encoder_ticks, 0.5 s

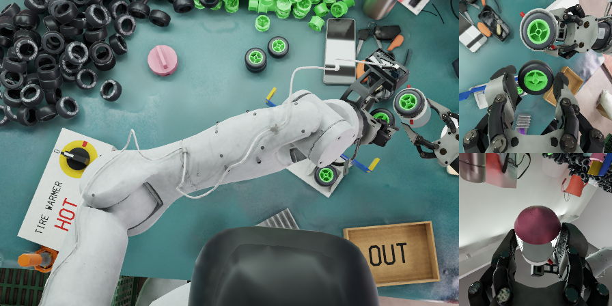R joints 0 -17 -43 -84 143 6 51, 458 -315 213, 70 70 -15, -70 64 -31, 60. L joints 23 -96 -26 -80 27 30 -63, 419 -223 290, 26 -59 -76, -65 -69 31, 49. Camera 167 31 1299, 17 1 -99, 7 -100 0
2047,1854,1558,1091,3670,2118,2627,60,2308,961,1754,1139,2350,2393,1337,49

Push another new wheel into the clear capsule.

2047,1854,1558,1091,3670,2118,2627,19,2283,916,1736,1218,2340,2366,1350,7
